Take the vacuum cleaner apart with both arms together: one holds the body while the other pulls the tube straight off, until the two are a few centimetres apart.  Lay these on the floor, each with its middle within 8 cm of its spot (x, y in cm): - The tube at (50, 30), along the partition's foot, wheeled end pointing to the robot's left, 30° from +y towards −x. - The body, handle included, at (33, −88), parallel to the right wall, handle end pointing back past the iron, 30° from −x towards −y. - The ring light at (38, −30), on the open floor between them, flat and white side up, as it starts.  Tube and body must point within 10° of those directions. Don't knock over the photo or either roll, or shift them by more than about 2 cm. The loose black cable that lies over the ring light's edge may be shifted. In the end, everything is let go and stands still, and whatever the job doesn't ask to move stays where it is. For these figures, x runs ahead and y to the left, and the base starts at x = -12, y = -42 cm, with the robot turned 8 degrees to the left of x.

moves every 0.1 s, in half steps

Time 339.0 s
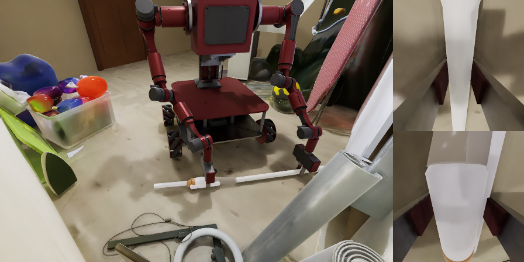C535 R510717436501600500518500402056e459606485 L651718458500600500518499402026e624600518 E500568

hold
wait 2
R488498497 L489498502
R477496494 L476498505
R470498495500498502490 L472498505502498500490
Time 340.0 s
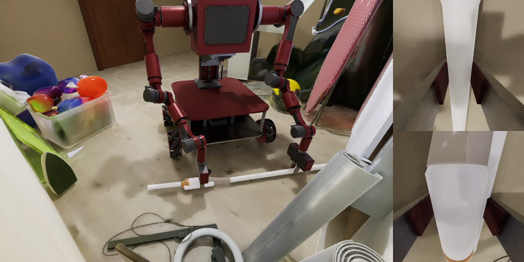C535 R501716435500600500519500402056e451608486 L642717459500600500519500402026e617602521 E500568

R475498494 L472498504
R475496494502498500490 L470500503500498500490
R473496493 L470498503
R473498493 L472498504
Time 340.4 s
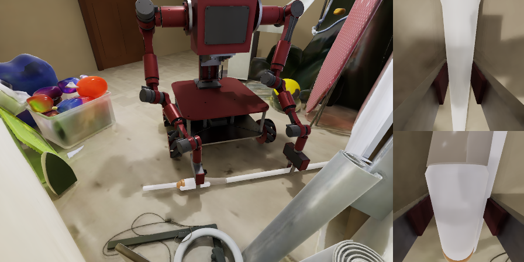C535 R496716434500600500521500402056e447609486 L636716459500600500521500402026e612602523 E500568

R475498494500498500490 L472498504500498500490
R475498494 L475498502
R475496492 L473498502
R475496492500498500490 L471498501500498500490
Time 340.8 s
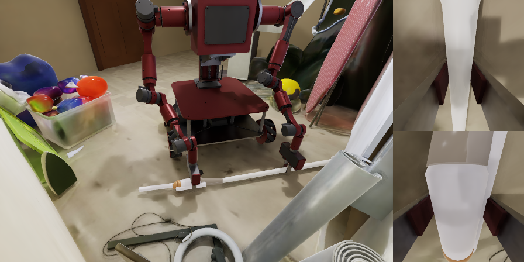C535 R490715432500600500522500402056e443610486 L630715459500600500523500403026e607603524 E500568

R473498491 L471498501
R473498493 L471498501
R475496494500498500490 L473498502500498500490
R475496492 L473496502
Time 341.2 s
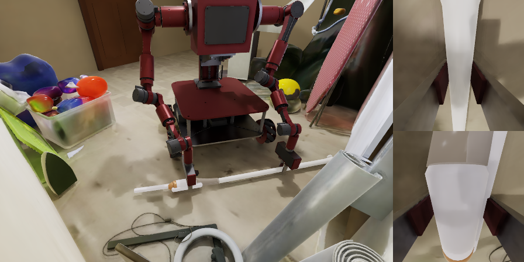C535 R485715431500600500523500403056e438610486 L624715460500600500524500403026e603602525 E500568

R476496490 L473496502
R473498491500498500490 L473498500500498500490
R475498492 L471498499
R473496491 L473498500
